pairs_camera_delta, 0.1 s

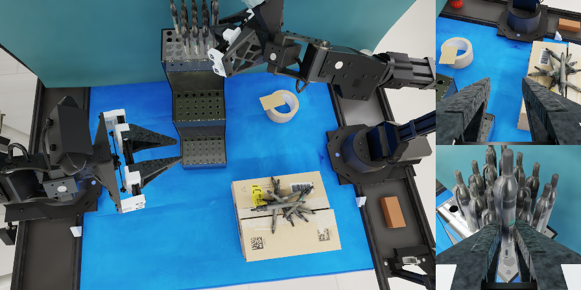R -3 -222 447, -70 -50 51, 67 -71 22, 8. L -76 9 393, 90 -18 40, 32 89 -33, 26. Camera 779, 0 -29 -96

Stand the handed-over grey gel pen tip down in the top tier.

R: position x=+2 y=+2 z=+9 rotation rx=-0.3 ry=+0.7 rz=+0.1 grip=-8 | L: rotation rx=+0.0 ry=+0.1 rz=+0.0 grip=+1
